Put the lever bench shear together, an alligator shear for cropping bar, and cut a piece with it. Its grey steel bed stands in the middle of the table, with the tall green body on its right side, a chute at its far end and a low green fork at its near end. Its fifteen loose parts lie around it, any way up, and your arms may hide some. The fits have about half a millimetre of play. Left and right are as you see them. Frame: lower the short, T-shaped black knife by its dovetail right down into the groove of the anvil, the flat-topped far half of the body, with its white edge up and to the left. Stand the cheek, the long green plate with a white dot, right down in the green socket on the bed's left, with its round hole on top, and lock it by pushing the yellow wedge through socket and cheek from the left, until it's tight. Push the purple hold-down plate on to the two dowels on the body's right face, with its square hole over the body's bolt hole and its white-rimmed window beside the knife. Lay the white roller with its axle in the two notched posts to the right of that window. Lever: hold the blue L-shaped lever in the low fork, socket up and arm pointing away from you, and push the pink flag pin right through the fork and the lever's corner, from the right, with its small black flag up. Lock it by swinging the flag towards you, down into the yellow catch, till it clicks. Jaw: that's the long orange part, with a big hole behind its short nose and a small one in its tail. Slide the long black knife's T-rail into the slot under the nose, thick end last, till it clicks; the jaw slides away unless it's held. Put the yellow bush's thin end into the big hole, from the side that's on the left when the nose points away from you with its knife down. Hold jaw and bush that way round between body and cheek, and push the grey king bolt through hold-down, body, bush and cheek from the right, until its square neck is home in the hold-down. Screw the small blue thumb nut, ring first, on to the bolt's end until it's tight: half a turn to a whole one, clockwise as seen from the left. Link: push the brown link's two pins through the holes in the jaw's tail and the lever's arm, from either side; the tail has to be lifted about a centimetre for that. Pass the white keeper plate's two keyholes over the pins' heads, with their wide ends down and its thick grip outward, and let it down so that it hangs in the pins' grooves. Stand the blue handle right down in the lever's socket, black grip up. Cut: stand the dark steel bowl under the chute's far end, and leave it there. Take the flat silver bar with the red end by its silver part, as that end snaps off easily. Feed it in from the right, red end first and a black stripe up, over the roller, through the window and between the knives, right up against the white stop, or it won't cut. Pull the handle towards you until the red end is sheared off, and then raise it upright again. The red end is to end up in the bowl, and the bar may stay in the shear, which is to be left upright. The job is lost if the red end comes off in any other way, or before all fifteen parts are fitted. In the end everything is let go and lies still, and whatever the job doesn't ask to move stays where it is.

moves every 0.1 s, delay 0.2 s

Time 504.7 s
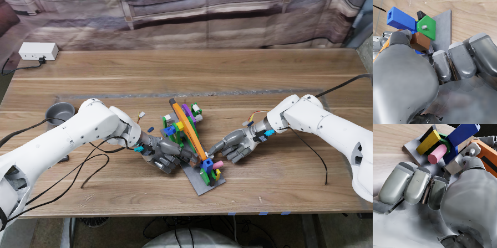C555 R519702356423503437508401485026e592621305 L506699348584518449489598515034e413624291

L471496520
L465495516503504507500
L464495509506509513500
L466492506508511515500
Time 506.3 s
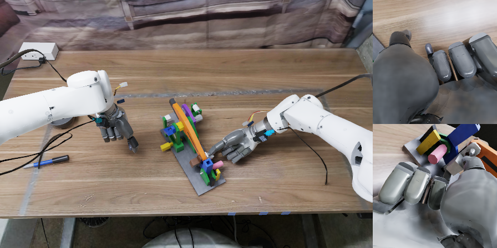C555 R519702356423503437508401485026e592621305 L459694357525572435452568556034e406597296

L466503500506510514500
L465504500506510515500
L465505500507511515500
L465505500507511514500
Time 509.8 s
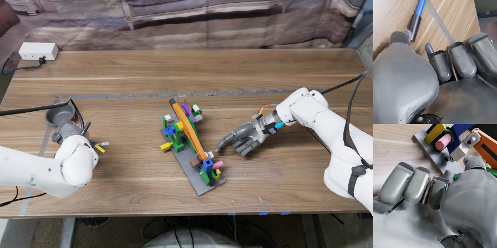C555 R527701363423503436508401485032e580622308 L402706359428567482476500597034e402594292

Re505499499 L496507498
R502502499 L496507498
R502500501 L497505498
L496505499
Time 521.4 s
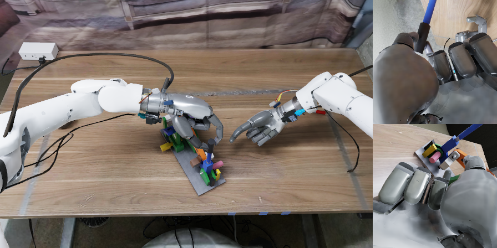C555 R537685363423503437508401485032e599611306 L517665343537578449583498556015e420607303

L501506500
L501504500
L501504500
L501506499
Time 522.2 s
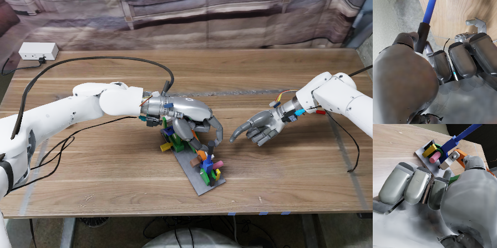C555 R537685363423503437508401485032e599611306 L517667344537577449583497556015e422609303

hold
L500501500500500500524
L500501500500500499524
L500500500500500499518
hold
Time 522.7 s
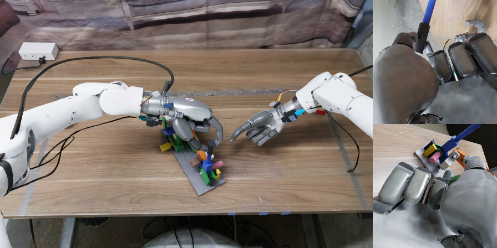C555 R537685363423503437508401485032e599611306 L517667344537577449583497556016e422609303

hold
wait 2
L499494502
L497489504
L494479509
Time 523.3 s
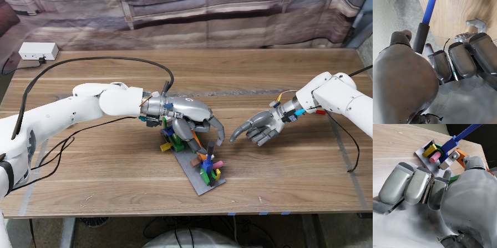C555 R537685363423503437508401485032e599611306 L517667344538577449583497556034e422609303

L491471512
L480484515501494501485
L470501515500489501485
L467510512498487501495
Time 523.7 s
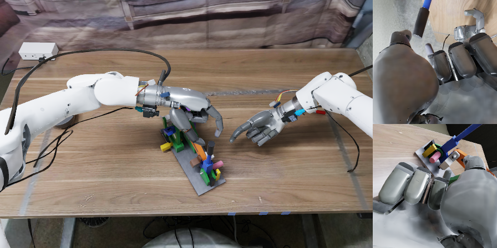C555 R537685363423503437508401485032e599611306 L515660346538577448583497556034e421606304

L468509511498487500500
L467510511497487500500
L468510511497488500500
L469510511498487500500e478504479
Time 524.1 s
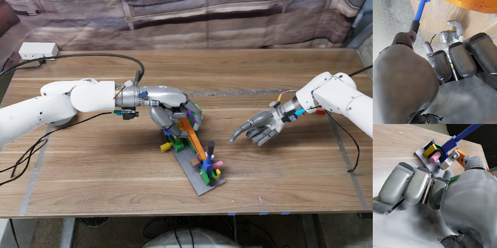C555 R537685363423503437508401485032e599611306 L502661352547576456570498571020e409604296

Re502495501 L468510512498486500500e477504477
Re502494501 L469508512498487500500
R509503505504498496494 L469508512498487500500
R516504512508497493494 L468509512498487500500
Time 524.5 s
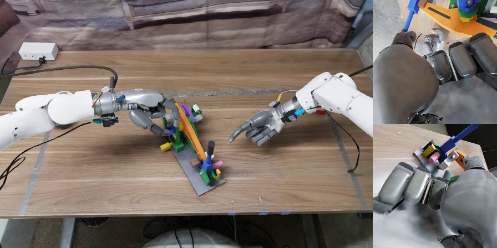C555 R537685363423502437509401486032e599610306 L489665357555575463556500583020e400605288

R517502515510497492500 L468510511498487500500
R517502515510496492500 L468510511498487500500
R518502515509496492500 L467510512498486500500
R516503515509497492500 L469510511498487500500
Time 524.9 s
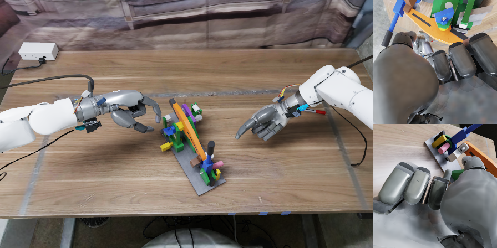C555 R542687367427517434500403475028e599608307 L477668362561574472540502592020e395604281

R517503515509496492500 L469511510497488500500
R518503514509495492500 L468511511497487500500
R517502514509496492500 L468511511498487500500
R517502514509497492500 L469510511498487500500
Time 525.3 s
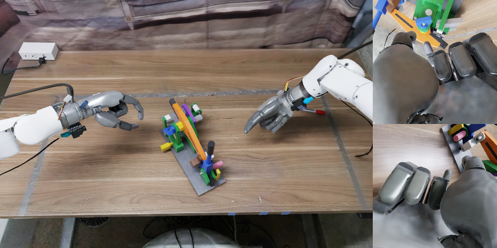C555 R550689373434534433491408462028e599605308 L464671367566573482522504597020e391604275

R517503514510496492500 L468511511497486500500
R516503512509496492500 L469510510498487500500
R516503512508496492500 L469511510498488500500
R517503513509495492500 L468511512497487500500
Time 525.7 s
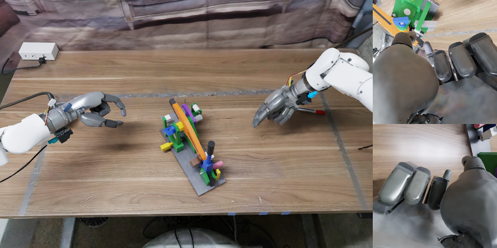C555 R557691380442551436483416448028e600602308 L451675372569572493503506600020e389604270

R516503513509495493500 L467511511498487501500
R516503512509496493500 L468510510498487500500
R517503513509496492500 L468510511497486500500
R516503512508496492500 L469511510498487500500
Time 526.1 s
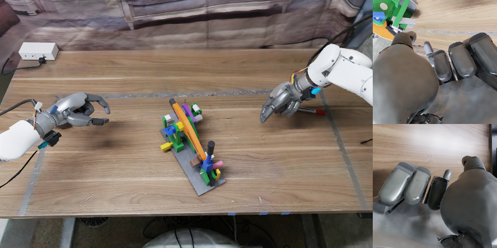C555 R564692386453566441477426436028e601600308 L439678376569572504485509598020e387603266

R515503512508496492500 L470510510498488500500
R517504512509495492500 L468512511497487500500
R516504511509495493500 L467510512498487501500
R516505510508496493500 L467510511498487501500
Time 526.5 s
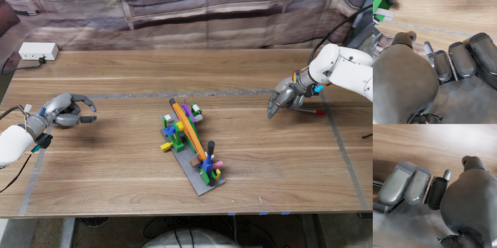C555 R571694392465578448473439426028e603599307 L427682381568572515467512594020e387604265

R516505511508496492500 L467511512498486500500
R515505511508496492500 L468511511498487500500
R515505510508496492500 L470511510498488500500
R517506510509496492500 L469510512498487500500
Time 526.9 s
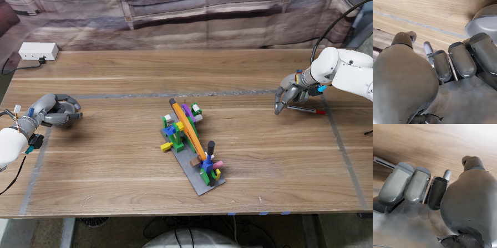C555 R578696398478588458471453417028e605598306 L413685386564572526450514585020e387604264

R517505510508496493500 L470509512498487501500
R517506509508496493500 L470509513498488501500
R517506511508495492500 L469509513498487500500
R516507509507496492500 L469508513498487500500
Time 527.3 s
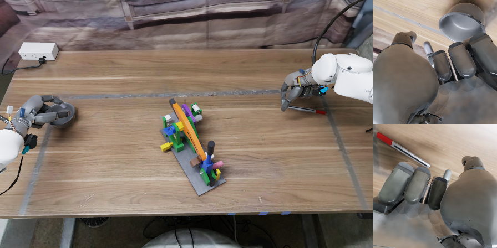C555 R585697404491595470472469409028e607597305 L401689390559573535435517574020e388605266

R516507509508496493500 L470509512498488500500
R516508509508496493500 L470508513498488500500
R517509506506497493500 L472508512498488501500
R510508501503498496500 L482504508499493501500
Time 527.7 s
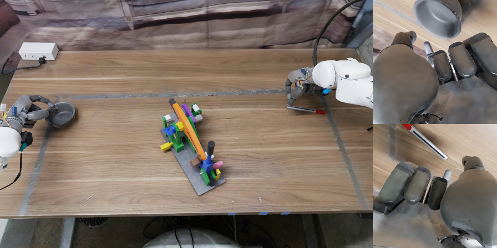C555 R592698410504599484475485404028e608598304 L388692395552574543423519561020e389607269

R508510501503499497500 L488506507500495500500
R509512502503499497500 L488509507499494500500
R509514500502499497500 L490510507499495500500
R507512499502499498500 L491507506500496500500
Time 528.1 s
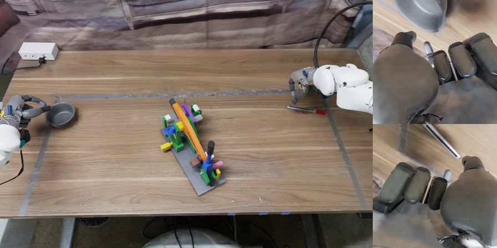C555 R596700414511599492478494403028e608599304 L381695398547574548416520551020e391609273

R505510499501499498500 L491506504500496500500
R505509498500499498500 L493505503499497500500
R505508499501499499500 L494505504499497500500
R505508499501499499500 L494504504
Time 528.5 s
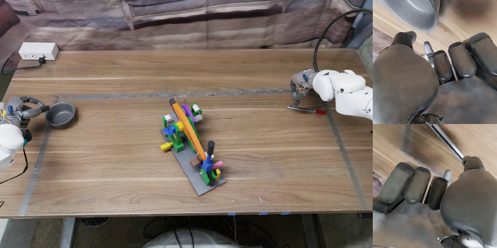C555 R598703415515599496479499402028e607602304 L377698400544575550414520546020e394611276

R505508498 L494505503500498501500
R503507498500500499500 L495504502500498500500
R502505498 L498502501
R500505496
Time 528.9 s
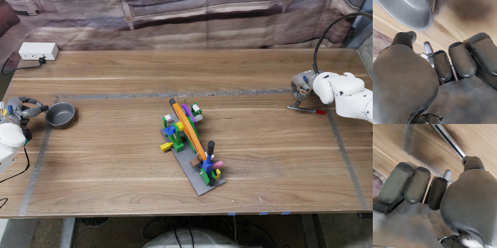C555 R600704416517599498481501402028e606603304 L375700402542575551412520543020e395613277

R499504496
R499504496
R500504496
R500504496
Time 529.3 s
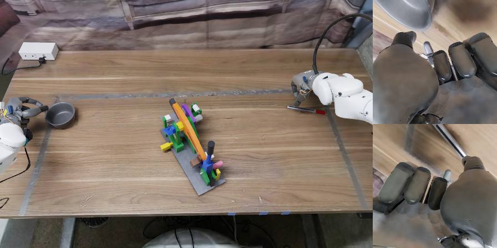C555 R600705416518598499481502402028e606603304 L375700402542575551412520543020e396613278

R500502498
hold
hold
hold
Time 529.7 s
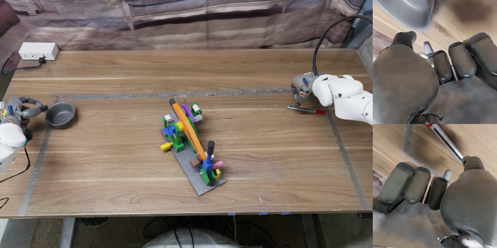C555 R600706415518598498481501402028e606603304 L375700402542575551412521543020e396613278

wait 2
L502507502
L505513503
L506512502
L504510502
L502508503
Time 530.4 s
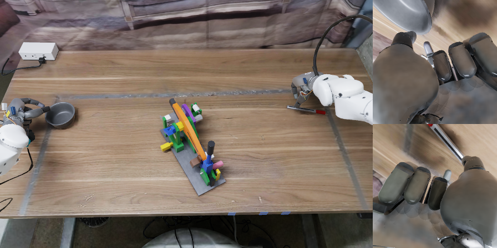C555 R601706416517598498480501402028e606603304 L376703403542575551412521543020e398615279

L503509503
L502508502
L501505502
L502505502
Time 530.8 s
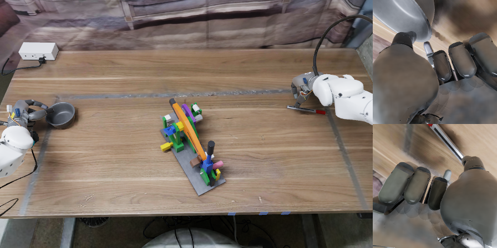C555 R600706416517598498480501402028e606603304 L377706404542575551412521543020e400618281

L502506503
L503507502
L501504501500501500480
L500501500500501500480
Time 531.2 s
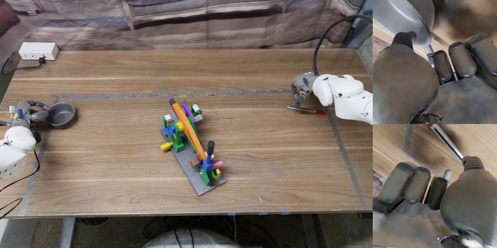C555 R600706416517598498480501402028e606603304 L378708405542575551412521543020e403620282

hold
hold
hold
hold
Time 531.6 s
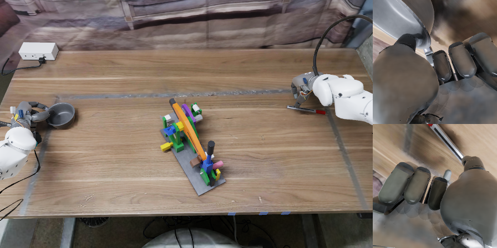C555 R600706416517598498480501402028e606603304 L378709405543575551412521544000e404621283

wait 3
R500503501
R500505501
R500509500
R501510500
R500509500
R501506499
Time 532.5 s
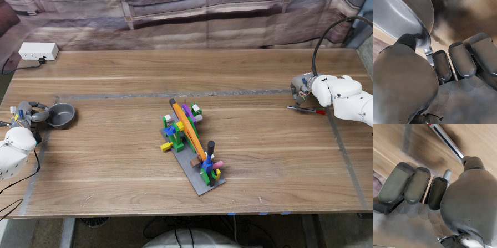C555 R600707416517598498481502402028e605604305 L378709405543575551412521544000e404621283

R501506499
R501508499
R501510498
R501510498
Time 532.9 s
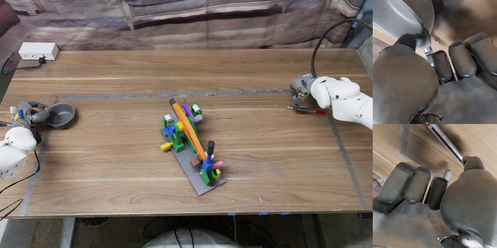C555 R600709417517598498481502402028e603606305 L378709405543575551412521544000e404621283

R501509498
R501506499
R501507499
R501508499
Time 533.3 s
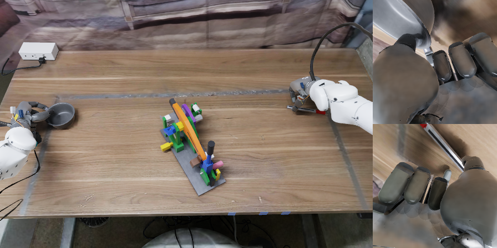C555 R601712416517598498481501402028e601609306 L378709405543575551412521544000e404621283

R501509498
R501507498500501500473
R500500500500500500473
R500500500500500500495
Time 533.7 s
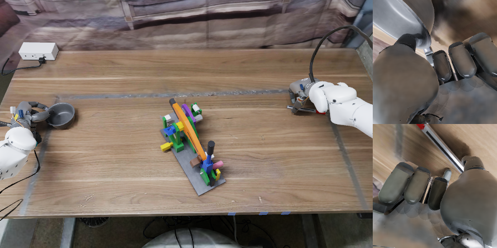C555 R601714417517598498481502402028e600610306 L378709405543575551412521544000e404621283

R500500500500500500495
R501501500500500500495
hold
hold
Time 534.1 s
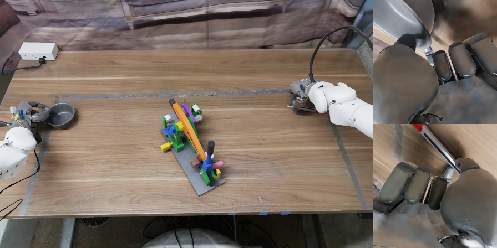C555 R601714417517598498480502402007e599610306 L378709405543575551412521544000e404621283

hold
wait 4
R500496499 L500496500
R500492499 L500492500
R501484501 L500485501
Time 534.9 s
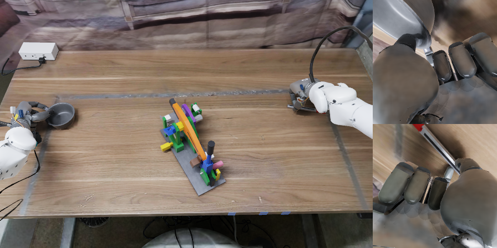C555 R601714417517599498480502402007e600610306 L378709405543575551412521544000e403621283

R501479502 L501480501
R500485502 L501486501
R499493501 L501494501
hold
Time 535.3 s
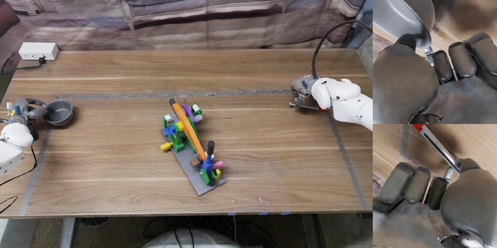C555 R601709417517599498480502402007e603607305 L377703405543575551412520543000e400617281

R502499500
R502499500
R502499500
hold
hold
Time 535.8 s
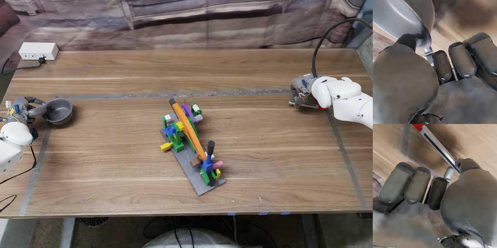C555 R601709417517599498481502402007e603606305 L378703405543575551412521544000e399616281

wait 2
L515500501500503500500
L530500502500506500500
L537500503500507500500
L537500503500507500500
L538499503500508500500
